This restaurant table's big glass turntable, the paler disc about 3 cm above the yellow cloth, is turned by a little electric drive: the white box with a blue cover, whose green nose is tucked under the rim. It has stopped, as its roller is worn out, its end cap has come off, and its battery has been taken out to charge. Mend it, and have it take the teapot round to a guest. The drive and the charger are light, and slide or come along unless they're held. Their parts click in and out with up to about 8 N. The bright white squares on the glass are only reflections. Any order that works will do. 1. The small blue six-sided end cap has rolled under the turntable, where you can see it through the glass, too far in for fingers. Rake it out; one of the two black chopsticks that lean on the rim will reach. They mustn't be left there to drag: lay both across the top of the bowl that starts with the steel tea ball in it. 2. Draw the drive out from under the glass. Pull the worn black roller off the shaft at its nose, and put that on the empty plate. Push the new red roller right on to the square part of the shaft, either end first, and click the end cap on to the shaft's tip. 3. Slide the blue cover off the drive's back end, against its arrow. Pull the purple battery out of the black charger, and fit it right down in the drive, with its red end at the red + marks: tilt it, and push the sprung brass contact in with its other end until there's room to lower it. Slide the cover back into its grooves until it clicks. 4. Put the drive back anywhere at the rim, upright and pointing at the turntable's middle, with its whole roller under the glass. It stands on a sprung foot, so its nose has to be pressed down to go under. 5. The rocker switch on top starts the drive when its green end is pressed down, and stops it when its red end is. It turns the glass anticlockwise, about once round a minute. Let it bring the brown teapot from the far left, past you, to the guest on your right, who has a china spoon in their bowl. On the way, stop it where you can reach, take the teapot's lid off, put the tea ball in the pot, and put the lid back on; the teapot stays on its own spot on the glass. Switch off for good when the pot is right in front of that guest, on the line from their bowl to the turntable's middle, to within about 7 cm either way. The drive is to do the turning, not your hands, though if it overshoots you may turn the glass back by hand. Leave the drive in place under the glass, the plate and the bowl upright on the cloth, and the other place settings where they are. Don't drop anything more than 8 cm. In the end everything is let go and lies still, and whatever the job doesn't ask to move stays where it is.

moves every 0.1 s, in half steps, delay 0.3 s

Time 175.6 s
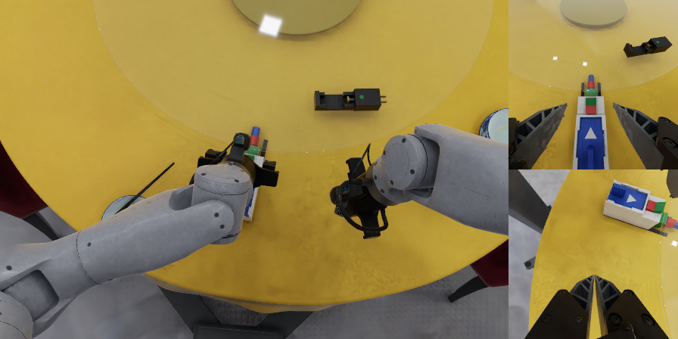C571 R539714299467594495487501599000e588595259 L495711326512582556598499480073e414665261

L389518471476462489500e417458485
L380514462472458490500e412450480
L377506455473456492500e412442476
L376498453475452493500e415434471
